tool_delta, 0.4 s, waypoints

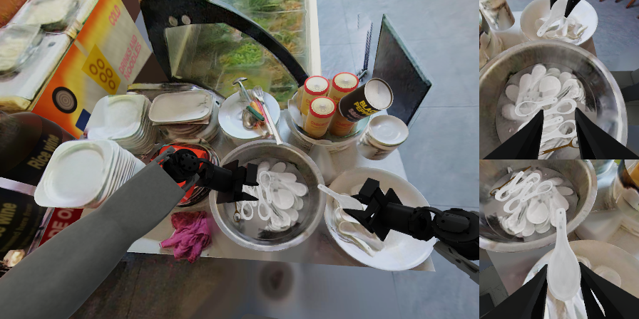R 217 582 134, -53 73 44, 64 -1 77, 38. L -36 540 169, 70 71 -9, -13 1 -99, 39. Base. Camera 737, -12 89 44, 99 14 0

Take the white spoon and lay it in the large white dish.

R475516484478499524493 L497495481501501500501 B500500500
